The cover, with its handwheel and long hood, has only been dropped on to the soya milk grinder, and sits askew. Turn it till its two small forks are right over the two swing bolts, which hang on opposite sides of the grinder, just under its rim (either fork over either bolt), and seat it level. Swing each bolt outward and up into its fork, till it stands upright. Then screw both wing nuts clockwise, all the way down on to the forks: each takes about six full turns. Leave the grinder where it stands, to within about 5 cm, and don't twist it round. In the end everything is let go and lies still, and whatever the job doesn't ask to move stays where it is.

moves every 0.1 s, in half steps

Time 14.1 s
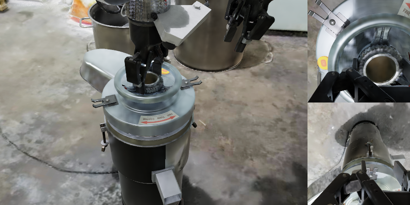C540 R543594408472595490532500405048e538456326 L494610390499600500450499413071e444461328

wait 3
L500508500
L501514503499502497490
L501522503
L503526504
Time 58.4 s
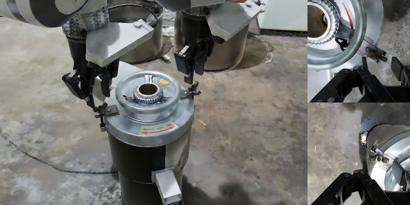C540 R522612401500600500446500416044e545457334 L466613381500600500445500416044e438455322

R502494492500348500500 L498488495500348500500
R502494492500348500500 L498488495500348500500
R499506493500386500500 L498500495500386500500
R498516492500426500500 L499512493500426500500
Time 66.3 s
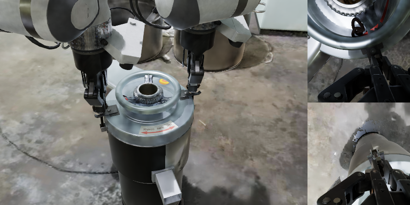C540 R521619400499600500488500401014e547461340 L466619381499600500488500401014e444459325

R499492497501652498500 L497498501499652497500
R497494496499656497500 L497498501499656497500
R498494495498658499500 L499498502501658498500
R498494495498658499500 L499498502501658498500
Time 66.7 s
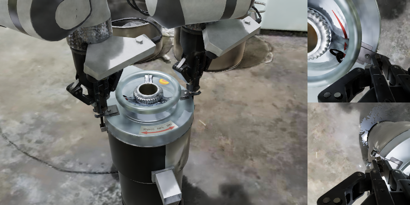C540 R521619400500600501422500437014e541461337 L466618381499600500422499438014e438459327

R497494494497658501500 L501498503501658498500
R497494494497658501500 L501498503499658497500
R495494493496660500500 L503498504499658497500
R495494493495660502500 L503498504498658499500
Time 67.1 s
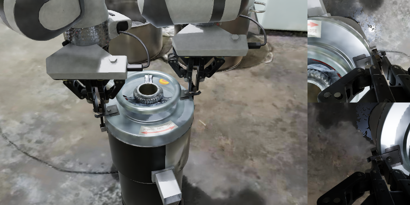C540 R522619400500600502401500511014e535462333 L466618381500600501401500511014e431459330

R493494492495658502500 L504500505500658500500
R493494492495650502500 L504500505499650502500
R490494492495642502500 L504500505499642502500
R490494492496616503500 L505500503498616504500
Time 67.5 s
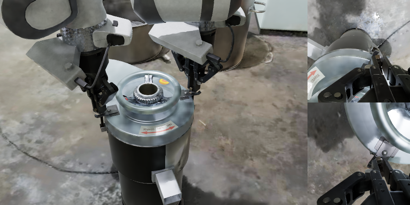C540 R522619400501600502433499575014e529463330 L465618381501600501433500574013e426460332

R490494492496592503500 L507500504498594504500
R489494494495560504500 L507500504498560504500
R489494494495536504500 L508500502498536504500
R489494494495520504500 L508500502498520504500
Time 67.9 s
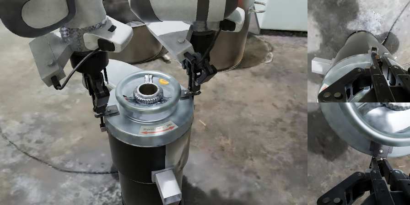C540 R522619400501600502457499590014e527464328 L465618381501600501456500590013e423460332

R489494494496514503500 L508500502498514504500
R489494494496510503500 L508500502499512502500
R489494494496508503500 L508500502499510502500
R489494494496506503500 L508500502499508502500
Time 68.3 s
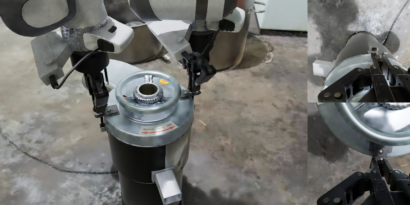C540 R522619400501600501460499592014e526464328 L465618381500600501460500592013e423460332

R489494494 L508500502
R493466496496486503530 L504472500498486499530
R499440497498466504530 L500446500498468499530
R499442497499422502527 L498446499500424500529
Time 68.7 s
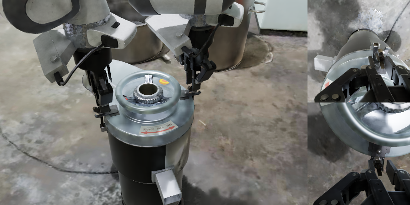C540 R521615400501600500454500589030e527463326 L468616381503600500453501588028e422460332

R505456498499384502519 L482456499500386504520
R511476492499360502510 L473468495499360506512
R514490492500348500500 L475478491499350506500
R513496493502344501500 L477482492499344506500
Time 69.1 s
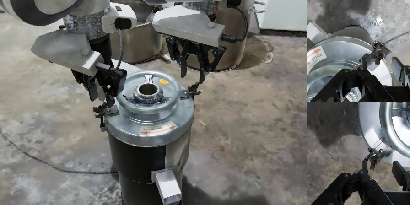C540 R521612400501600498409501542044e533459327 L468614381501600499409502542044e426457328

R510498499504340502500 L482484495502342505500
R506496501504338502500 L483482498503340504500
R505496503505338503500 L484482500505340503500
R504496505505338503500 L483482502506340501500
